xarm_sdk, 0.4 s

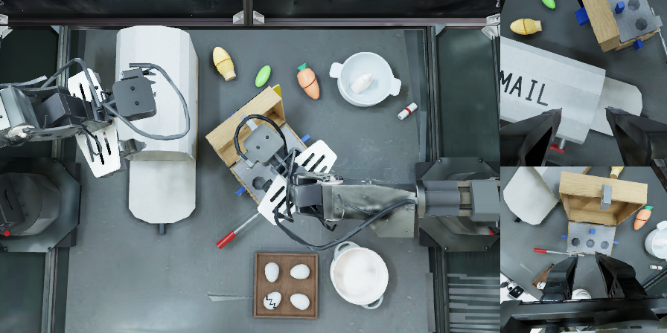R 51 -59 169, 24 25 -94, 73 -69 0, 32. L 121 187 241, 10 -34 -93, -95 -31 1, 45. Camera -8 0 851, 11 -1 -99, 0 -100 1
right.set_servo_cartesian([51.5, -58.6, 168.8, 179.8, -20.2, 46.7])
right.set_gripper_position(441)
left.set_servo_cartesian([121.1, 187.2, 241.0, 179.4, -21.0, -71.5])
left.set_gripper_position(624)

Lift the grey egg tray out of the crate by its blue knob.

right.set_servo_cartesian([91.0, -52.7, 154.5, 180.5, -22.1, 39.3])
right.set_gripper_position(447)
left.set_servo_cartesian([122.5, 186.6, 243.0, 179.7, -21.6, -71.7])
left.set_gripper_position(642)
